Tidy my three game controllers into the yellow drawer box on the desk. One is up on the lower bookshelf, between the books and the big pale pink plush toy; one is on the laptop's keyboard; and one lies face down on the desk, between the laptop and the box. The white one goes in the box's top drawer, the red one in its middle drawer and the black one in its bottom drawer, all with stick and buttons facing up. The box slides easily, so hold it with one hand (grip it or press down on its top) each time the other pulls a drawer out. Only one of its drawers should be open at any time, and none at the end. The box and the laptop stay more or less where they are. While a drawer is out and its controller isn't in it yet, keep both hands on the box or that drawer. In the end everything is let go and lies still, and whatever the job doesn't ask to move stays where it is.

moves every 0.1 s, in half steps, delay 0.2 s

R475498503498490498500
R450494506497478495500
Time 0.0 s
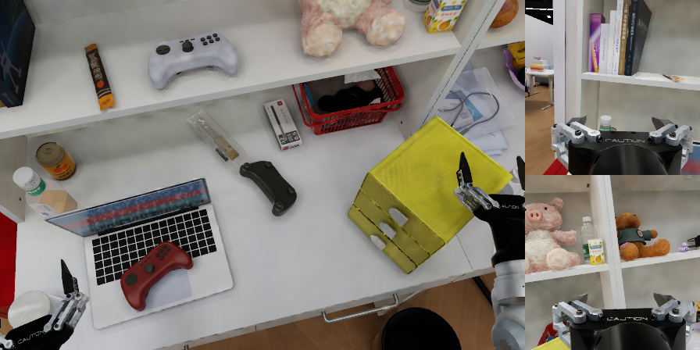C562 R601655344500496600599511500102e624674183 L416655292461512591591493540102e461663135

R435490507495472493500
R431488507496470491500
R448488506497478493500
R449488508497478493500
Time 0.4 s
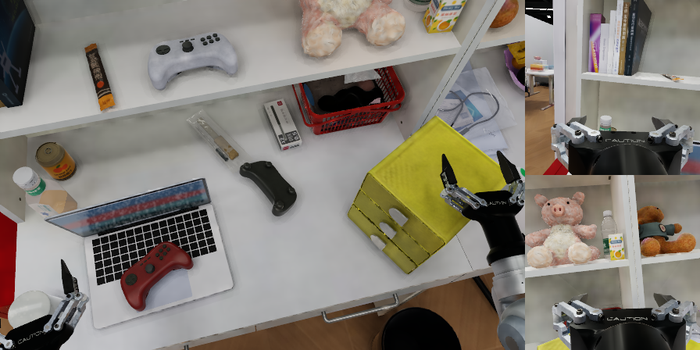C562 R590655345484500599598508516102e629672186 L416655292461512591591493540102e461663135

R433488507495472493500
R449488508497478495500
R449490508497478495500
R439492510495474493500
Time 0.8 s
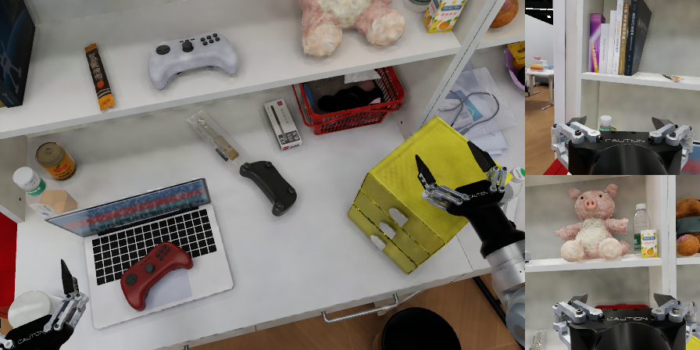C562 R578654346467504594594505533102e636670193 L416655292461512591591493540102e461663135

R449492508497478493500
R448494506497478493500
R436498505496472491500
R450494506497478493500
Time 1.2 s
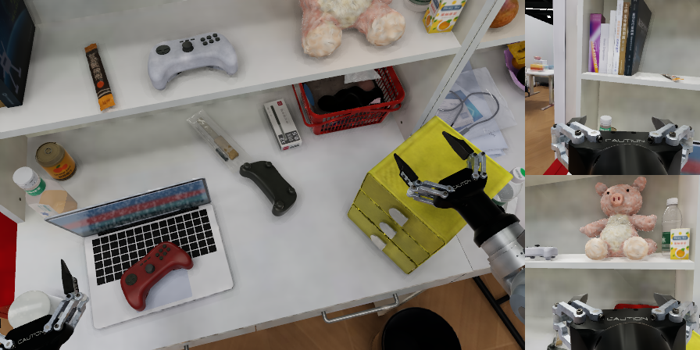C562 R567652347452508587588502548102e642669203 L416655292461512591591493540102e461663135

R451498502498478491500
R433502497496472489500
R449500500498480491500
R452504496500480490500e529466557
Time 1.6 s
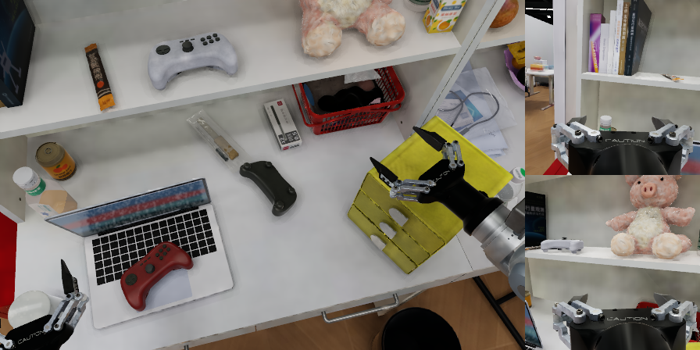C562 R555652347438514577578499563102e648665214 L416655292461512591591493540102e461663135

R437510487498474487500e535454570
R451506492498478487500
R451510488500480488500
R440516484501476484500
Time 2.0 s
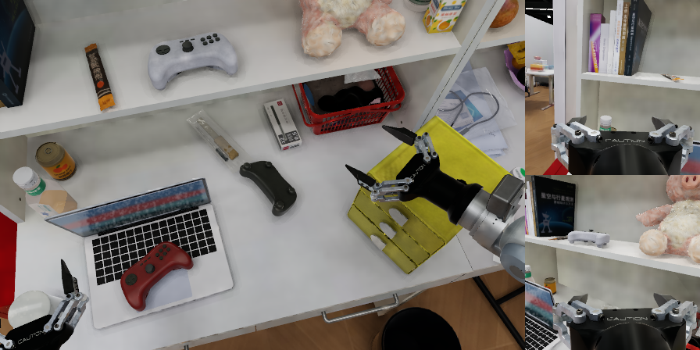C562 R543653345427520566566494575102e653659227 L416655292461512591591493540102e461663135

R452514486500480488500
R454512485503480486500e508472551
R446520475504478482500e505472558
R455516479503482486500
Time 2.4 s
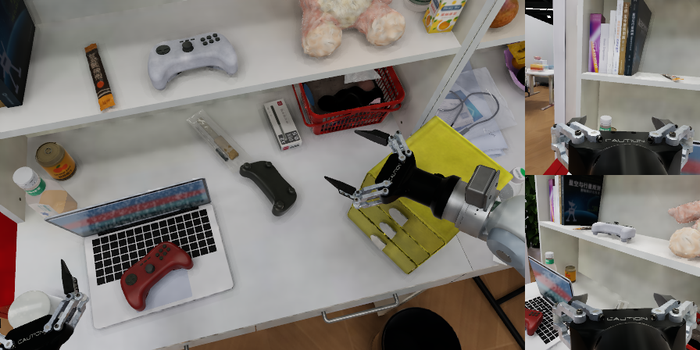C562 R533656342420527554553489584102e654656237 L416655292461512591591493540102e461663135

R454518476503480486500
R446524473504478482500
R453516478503482486500e490488549
R452516476505482487500e487486553
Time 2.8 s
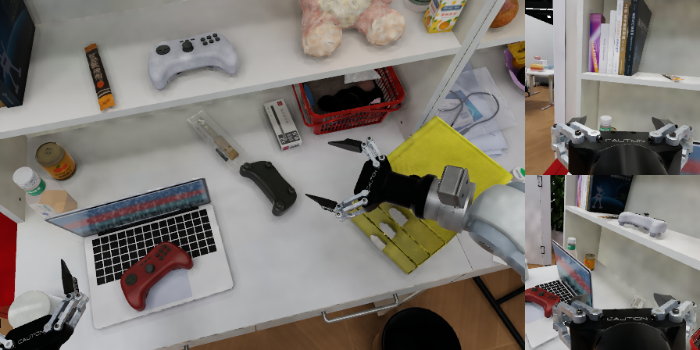C562 R523660336417536543538481590102e654653247 L416655292461512591591493540102e461663135

R448524473506478483500
R452518474503480486500
R452516476503482486500
R447522471504478482500
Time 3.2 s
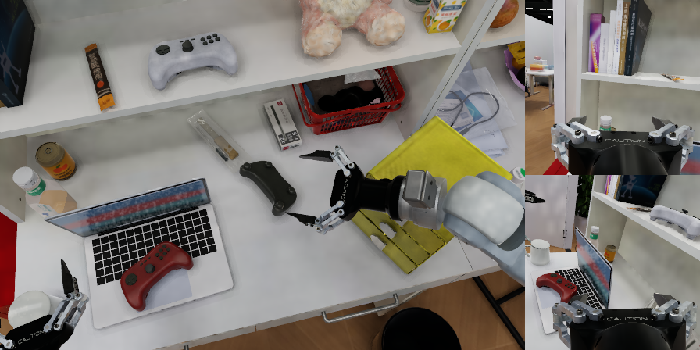C562 R512665330416544532523475594102e650652257 L416655292461512591591493540102e461663135

R452516474505480487500e474484558
R453516478505482487500e472478560
R448524473504478480500
R452516476503482484500
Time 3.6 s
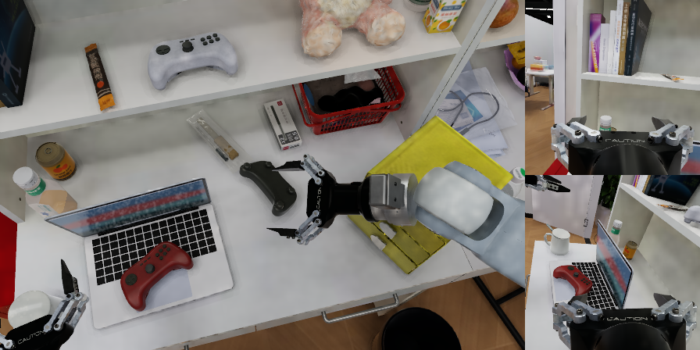C562 R503669325417552521506471596102e643652268 L416655292461512591591493540102e461663135

R451516478505482487500
R447524471506478483500
R452518474503480486500e456472558
R452516476503482486500e454466558
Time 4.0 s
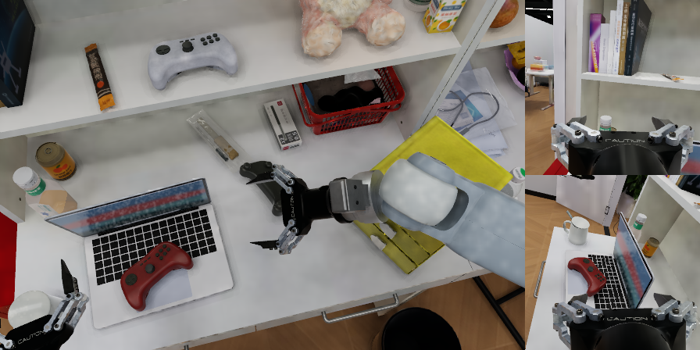C562 R493674319422561511489469594102e635650279 L416655292461512591591493540102e461663135

R449524478506480481500
R452520474505480485500
R453520478503482484500
R448526475504478482500
